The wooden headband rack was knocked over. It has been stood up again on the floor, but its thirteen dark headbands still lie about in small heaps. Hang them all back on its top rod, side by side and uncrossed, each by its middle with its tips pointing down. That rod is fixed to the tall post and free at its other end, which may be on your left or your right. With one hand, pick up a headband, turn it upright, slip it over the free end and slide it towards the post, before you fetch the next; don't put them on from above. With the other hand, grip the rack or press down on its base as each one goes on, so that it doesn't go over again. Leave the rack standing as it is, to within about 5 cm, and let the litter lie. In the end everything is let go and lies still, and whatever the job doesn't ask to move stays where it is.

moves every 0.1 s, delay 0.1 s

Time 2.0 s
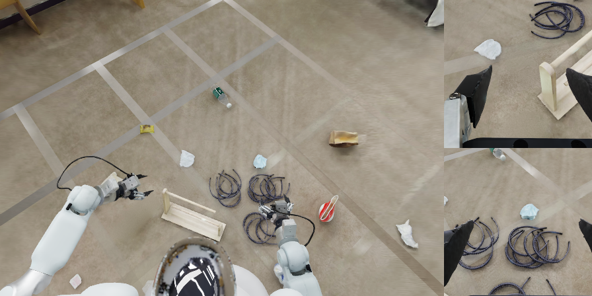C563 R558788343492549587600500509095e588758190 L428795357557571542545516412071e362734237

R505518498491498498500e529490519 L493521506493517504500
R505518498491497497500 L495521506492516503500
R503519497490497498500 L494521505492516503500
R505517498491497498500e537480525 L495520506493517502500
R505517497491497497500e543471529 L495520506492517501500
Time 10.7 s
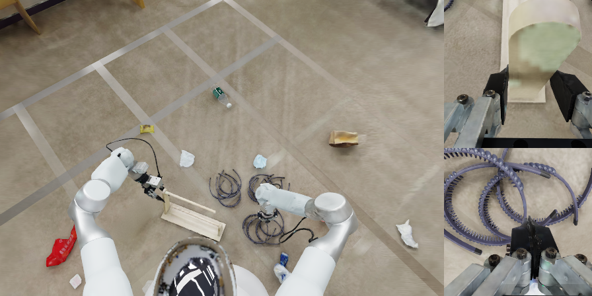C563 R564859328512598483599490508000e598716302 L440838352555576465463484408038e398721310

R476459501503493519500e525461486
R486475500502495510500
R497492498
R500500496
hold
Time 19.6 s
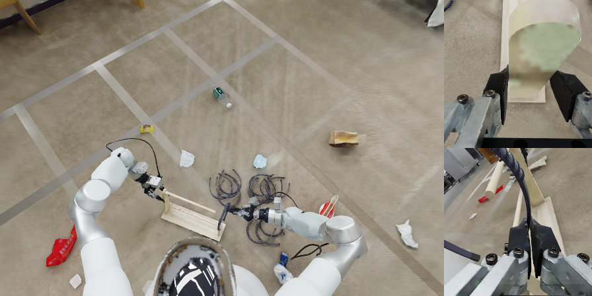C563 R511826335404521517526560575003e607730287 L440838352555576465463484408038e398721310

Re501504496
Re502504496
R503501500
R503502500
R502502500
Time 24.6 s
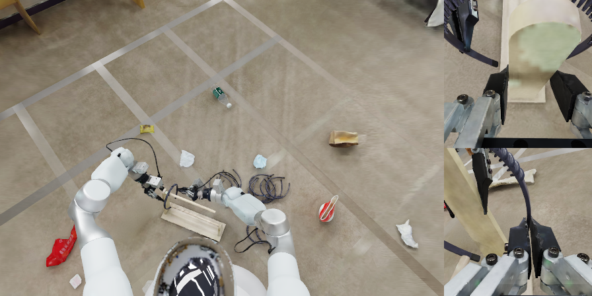C563 R449841363406527521531541586003e556756298 L440838352555576465463484408038e398721310

R500500500501500500521
R500500500501500500517
R500500500500500500507
hold
hold
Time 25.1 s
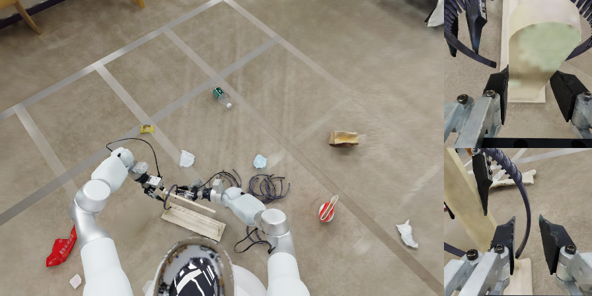C563 R448841364406527521531541586023e557755298 L440838352555576465463484408038e398721310

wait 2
R511499498501500498500
R522497496503499496500
R532498494506497491500
R533499493509496486500
R531498489510495485500
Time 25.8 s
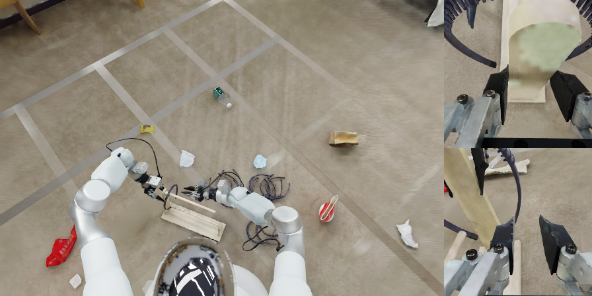C563 R459842363409536522534532588023e568750300 L440838352555576465463484408038e398721310

R530498486510494485500e537473505
R530501485509493484500e532475502
R530499487509493485500
R529499488509492485500
R530502487508492485500
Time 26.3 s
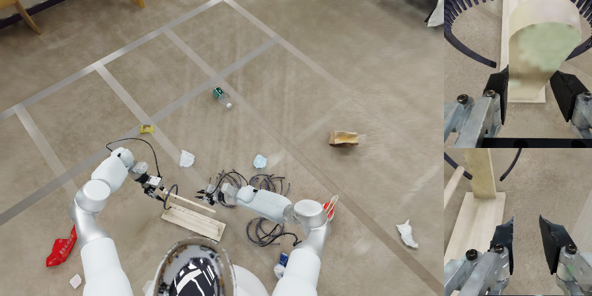C563 R475844357422558521530506595023e584736302 L440838352555576465463484408038e398721310

R531502487507491485500
R531502487507491484500
R532502488507491484500e514479500
R530502486506490485500e512482499
R531503487505490485500
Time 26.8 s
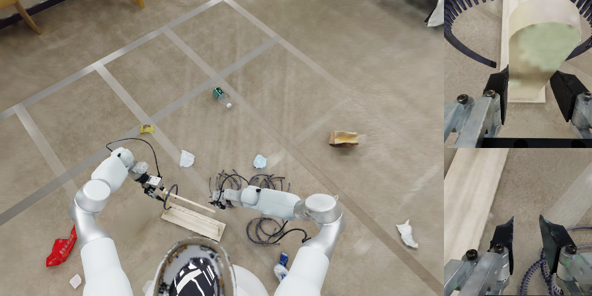C563 R492846351439577518513488598023e591723304 L440838352555576465463484408038e398721310

R530502488505489485500
R531502488505488485500
R532503487504488485500
R532503487503488485500
R531503486503488484500e499486504
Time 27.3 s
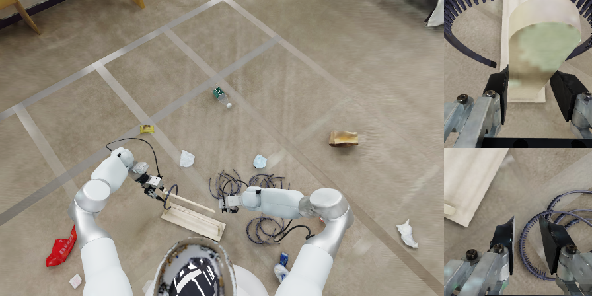C563 R509849344460591514489480597023e593714306 L440838352555576465463484408038e398721310

R529503486502488485500e497488504
R527502484501487486500
R529502487501487485500
R528502486500487485500
R528503486499486485500
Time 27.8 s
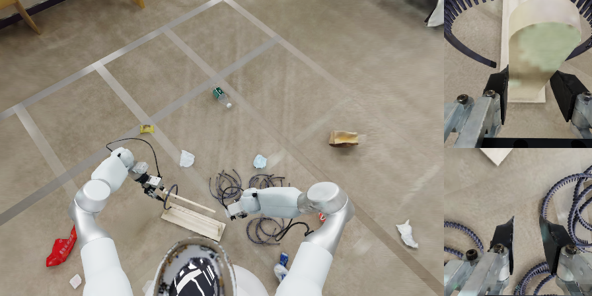C563 R525851338484598510462485591023e589707310 L440838352555576465463484408038e398721310

R526503487499487486500
R516501492499492491500
R513502492499493493500
R514502494499492492500
R513503492498493492500
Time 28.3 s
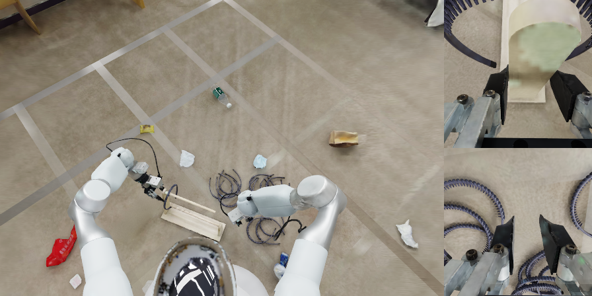C563 R535852332502600506445496583023e582702314 L440838352555576465463484408038e398721310

R509502495499495494500
R508503498499495495500
R507503499499495495500
R505504500499495495500
R506505499499495495500
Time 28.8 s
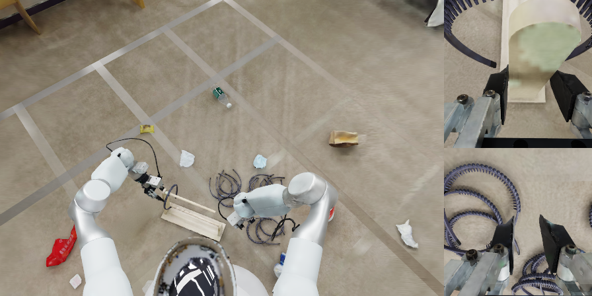C563 R540854330512599504437505578023e576702317 L440838352555576465463484408038e398721310

R506505499499495495500
R505504498498496495500
R502502499499498498500e499505500
Re505504498
hold
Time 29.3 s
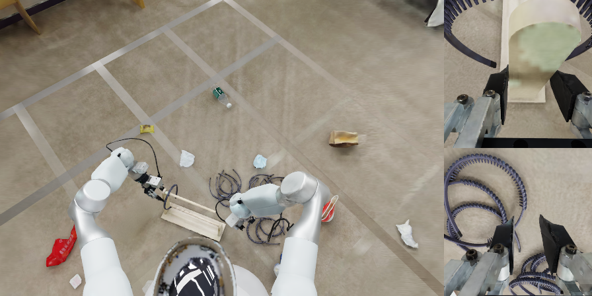C563 R541855329519598503433511574023e571704318 L440838352555576465463484408038e398721310

hold
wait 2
R505513502
R509525505
R511530505
R507526505
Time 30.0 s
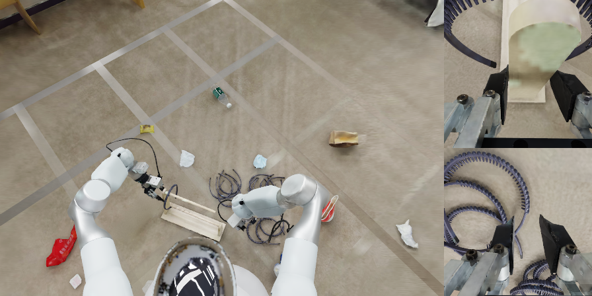C563 R544861330518598502433511574023e572708317 L440838352555576465463484408038e398721310

R505521503e503522495
R503511503e506515495
R502509501
R501510503
R502511502
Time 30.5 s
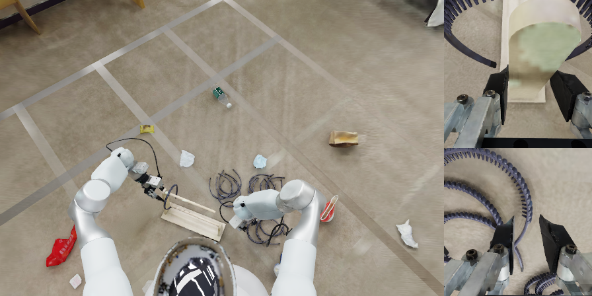C563 R546869330519598502434511574023e572716316 L440838352555576465463484408038e398721310

R501509502
R501507502e504511496
R501507502e505511495
R501508501
R502507501
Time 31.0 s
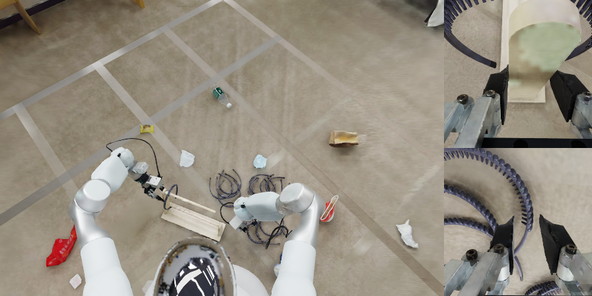C563 R546874330519598502433511574023e573721314 L440838352555576465463484408038e398721310

R501503502
R499501502
R499500502
hold
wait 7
R500500500501500500477
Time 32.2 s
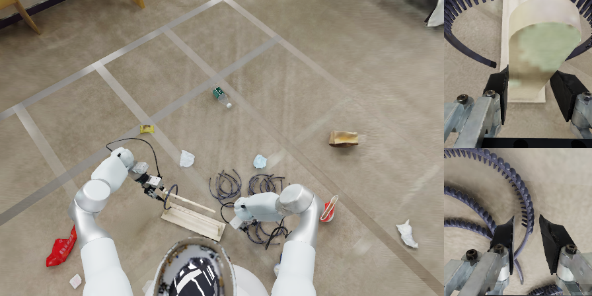C563 R547875331519598502433511574023e573722314 L440838352555576465463484408038e398721310

R500500500501500500477
R500500498500500499485
R500500498499500499495
R500500499499500500495
R501500500500501500495
